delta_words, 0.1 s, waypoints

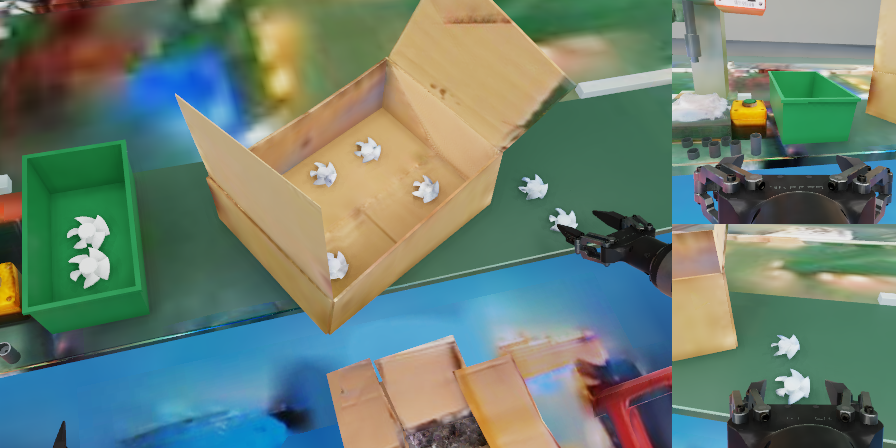R 437 808 512, -31 59 75, 92 -1 39, 68. L -334 776 176, -8 31 95, 100 -3 9, 103. Camera 850, 5 85 52, 100 -6 0

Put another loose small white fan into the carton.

R left 9 down 24 away 15 tipaway 0 open 1
